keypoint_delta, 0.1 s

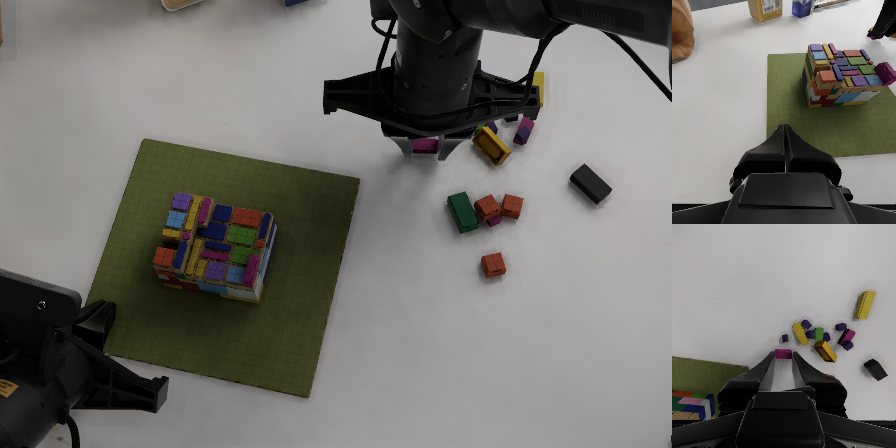R 58 662 363, 1 100 1, 100 -1 -5, 22. L -201 674 216, 22 68 70, 96 0 -29, 0. Camera 688, -2 92 40, 100 2 0

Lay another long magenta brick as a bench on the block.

R496488485503499508491499522 L500502499498505496498505495
